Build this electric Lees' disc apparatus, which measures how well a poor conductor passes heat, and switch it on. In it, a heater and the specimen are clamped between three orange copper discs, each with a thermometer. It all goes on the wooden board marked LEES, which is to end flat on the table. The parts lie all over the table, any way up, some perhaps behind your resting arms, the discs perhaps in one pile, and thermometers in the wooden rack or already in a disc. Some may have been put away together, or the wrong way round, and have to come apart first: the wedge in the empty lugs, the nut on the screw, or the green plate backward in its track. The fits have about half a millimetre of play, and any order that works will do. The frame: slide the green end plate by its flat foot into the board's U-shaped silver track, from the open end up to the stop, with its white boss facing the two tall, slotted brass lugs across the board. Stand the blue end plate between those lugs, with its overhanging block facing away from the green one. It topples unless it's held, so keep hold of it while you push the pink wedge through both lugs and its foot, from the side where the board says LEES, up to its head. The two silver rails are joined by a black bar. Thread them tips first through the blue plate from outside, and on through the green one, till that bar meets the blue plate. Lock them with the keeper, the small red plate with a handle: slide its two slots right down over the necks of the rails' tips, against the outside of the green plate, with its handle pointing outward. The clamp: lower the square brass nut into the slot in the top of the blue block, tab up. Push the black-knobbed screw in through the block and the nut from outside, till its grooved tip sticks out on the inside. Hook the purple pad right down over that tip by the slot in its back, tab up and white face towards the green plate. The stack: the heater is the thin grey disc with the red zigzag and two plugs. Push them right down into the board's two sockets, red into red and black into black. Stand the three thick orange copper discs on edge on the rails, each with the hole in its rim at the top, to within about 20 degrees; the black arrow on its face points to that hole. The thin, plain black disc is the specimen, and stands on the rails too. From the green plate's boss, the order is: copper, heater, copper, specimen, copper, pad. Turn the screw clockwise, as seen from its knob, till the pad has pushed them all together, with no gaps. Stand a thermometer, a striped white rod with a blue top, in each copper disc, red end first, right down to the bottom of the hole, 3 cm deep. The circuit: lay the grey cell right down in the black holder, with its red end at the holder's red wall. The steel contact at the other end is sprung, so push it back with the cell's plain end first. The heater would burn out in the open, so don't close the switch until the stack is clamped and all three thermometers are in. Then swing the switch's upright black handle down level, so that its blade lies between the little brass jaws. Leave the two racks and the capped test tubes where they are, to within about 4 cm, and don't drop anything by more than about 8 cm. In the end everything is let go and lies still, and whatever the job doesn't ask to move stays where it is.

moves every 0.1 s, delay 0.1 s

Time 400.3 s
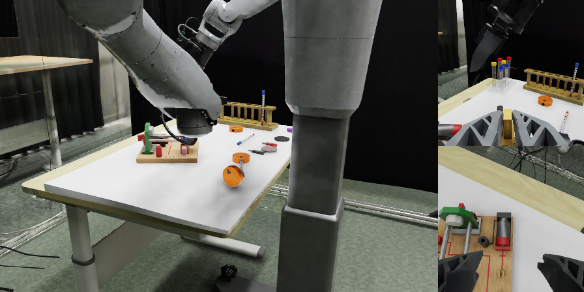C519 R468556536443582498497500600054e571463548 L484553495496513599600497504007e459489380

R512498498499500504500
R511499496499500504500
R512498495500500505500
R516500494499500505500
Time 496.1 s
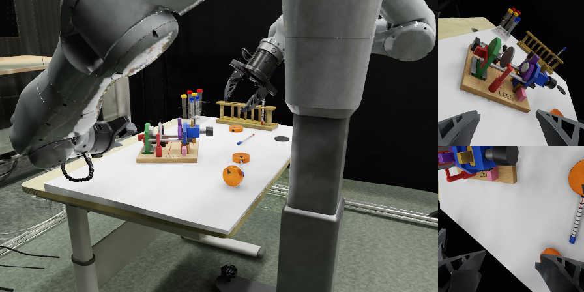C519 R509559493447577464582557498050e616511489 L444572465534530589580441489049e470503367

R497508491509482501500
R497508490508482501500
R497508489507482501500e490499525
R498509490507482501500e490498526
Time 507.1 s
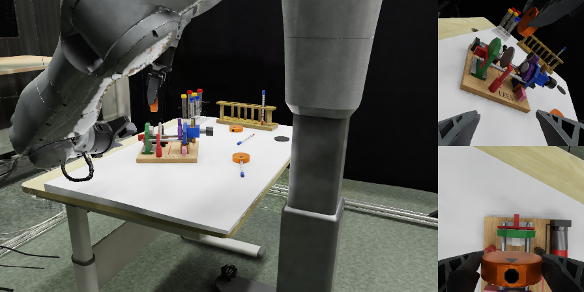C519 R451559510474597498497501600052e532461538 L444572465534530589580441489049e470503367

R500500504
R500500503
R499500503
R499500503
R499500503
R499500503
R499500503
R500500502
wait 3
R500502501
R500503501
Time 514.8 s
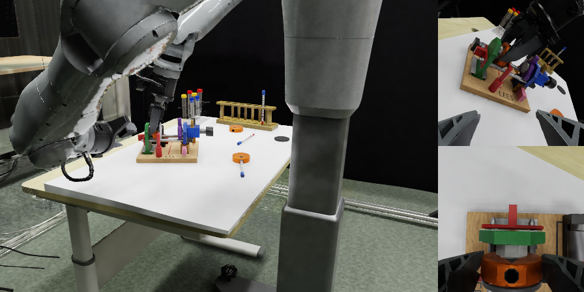C519 R452581511474596498497501600052e526469534 L444572465534530589580441489049e470503367

hold
hold
R501501500500500500514
R501500500500500500508
R502496499500500500506
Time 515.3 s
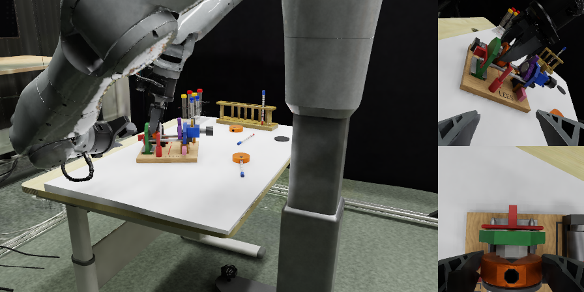C519 R451581511473596499497501600060e526469534 L444572465534530589580441489049e470503367

R503493499
R504488499
R504485499
R505480499
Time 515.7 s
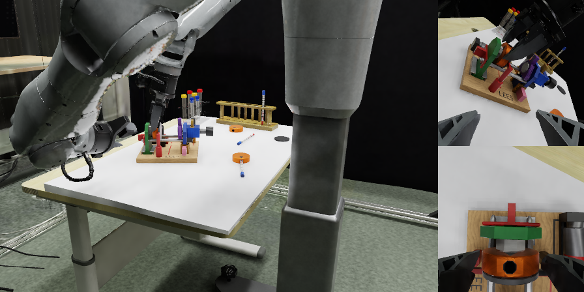C519 R453576511474596499498500600060e528466536 L444572465534530589580441489049e470503367

R506477499
R504468499
R501461499
R498473499
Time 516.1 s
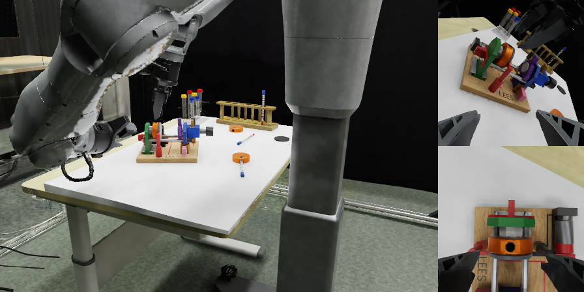C519 R455566511474597499498501600060e531462538 L444572465534530589580441489049e470503367

R498490499
R502500499
R502500499
R502500499
R502500499
R502500499
hold
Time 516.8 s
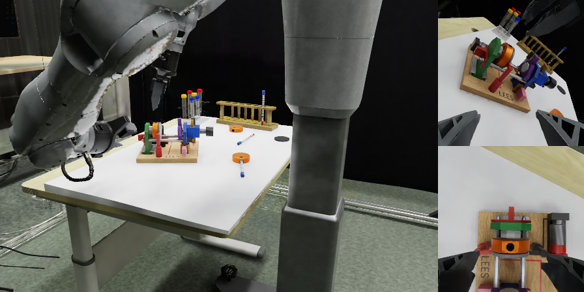C519 R454563511473596499497501600060e532459538 L444572465534530589580441489049e470503367

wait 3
R499501500e500501500
R495502503500503502500e500503500
R488504508500507505500e501507501
R484506513501511508500e502510501
R482507519502515510500e503513501
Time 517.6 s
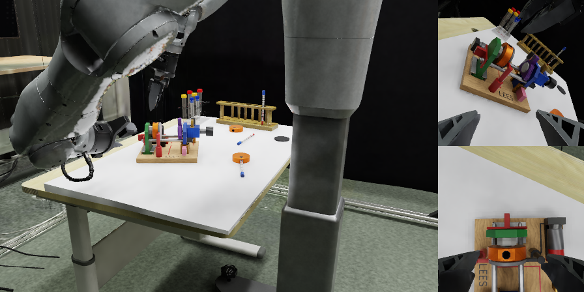C519 R450564514467594502506500600060e533462539 L444572465534530589580441489049e470503367

R483509524502518510500e504516501
R485510531502521510500e505518501
R490512538502524511500e506520501
R497513544503528510500e508521501
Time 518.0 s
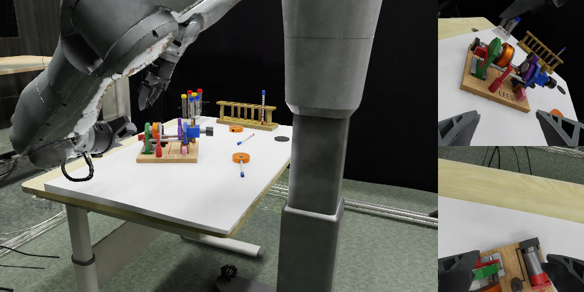C519 R443567526455588517535500594060e534468539 L444572465534530589580441489049e470503367

R507516549504531509500e508522500
R516517551504533508500e509523500
R529520553504534506500e511523500
R540521552504536505500e512522499
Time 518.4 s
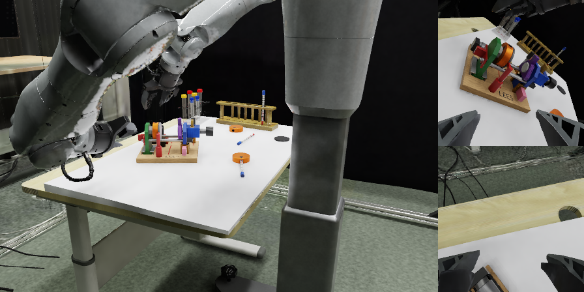C519 R449572548459580544574501567060e538476539 L444572465534530589580441489049e470503367

R551523549504537503500e512521499
R559524543504537501500e512521498
R565523536504536500500e513520498
R568522528503535500500e513518498
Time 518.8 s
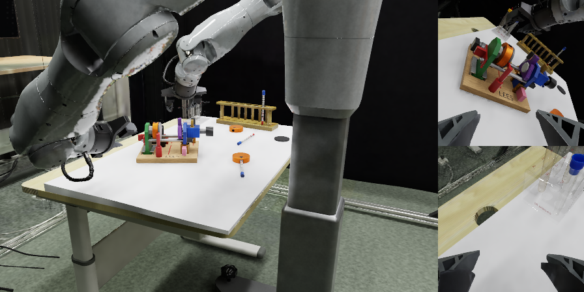C519 R471580566486575564598501520060e543484539 L444572465534530589580441489049e470503367

R568521520503533499500e513516498
R565519513503530498500e511515498
R559517506502527498500e511513498
R552514503502524498500e510510498
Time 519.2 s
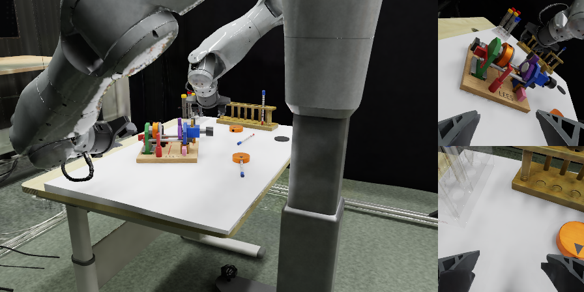C519 R500588572519572566596500472060e548490538 L444572465534530589580441489049e470503367

R543512501502519499500e508508498
R531509499501514499500e506505499
R519505499501508499500e504503499
R507501500501503500500e502502500
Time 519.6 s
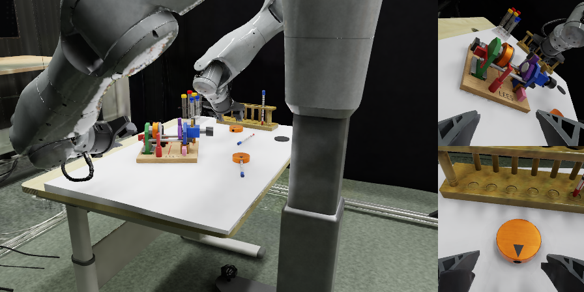C519 R511591572531571563590499457060e550492538 L444572465534530589580441489049e470503367

hold
hold
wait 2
R502505504500500500508
R504509508500501501508
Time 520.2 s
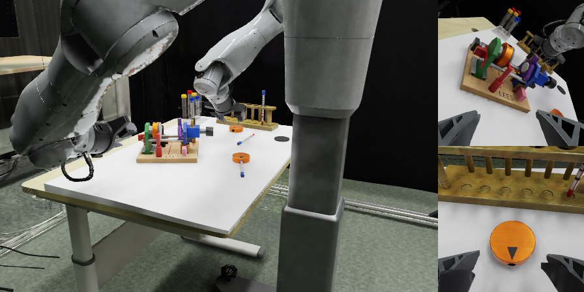C519 R511592573531571563590500456064e551493538 L444572465534530589580441489049e470503367

R506510509500501501506
R506510508
R506510509
R504507506
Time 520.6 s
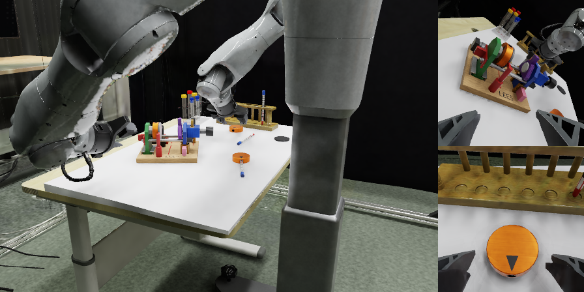C519 R514596576531571563590500456068e551495537 L444572465534530589580441489049e470503367

R502506505
R501507505
R503506505
R502506504
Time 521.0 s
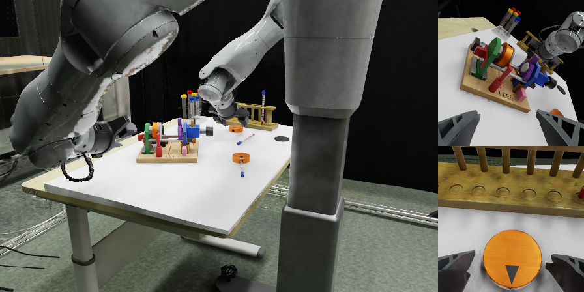C519 R515598578531571563590500456068e551496536 L444572465534530589580441489049e470503367

R501505503
R501504503
R501502502
hold
